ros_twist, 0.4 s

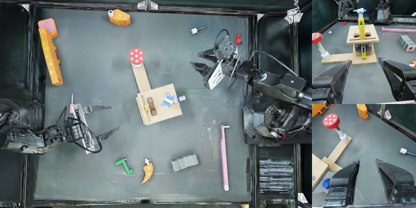R 197 -163 142, 42 68 -60, 77 -62 -17, 32. L 0 106 137, 30 -92 -26, -95 -31 -3, 59. Camera 10 10 846, 5 -6 -100, 1 -100 6

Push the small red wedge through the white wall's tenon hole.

right_twist: {linear: {x: 0.061, y: -0.097, z: -0.044}, angular: {x: -0.10, y: 0.12, z: -0.71}}
right_gripper: {position: 0.032}
left_twist: {linear: {x: 0.000, y: 0.000, z: 0.000}, angular: {x: 0.00, y: 0.00, z: 0.00}}
left_gripper: {position: 0.060}
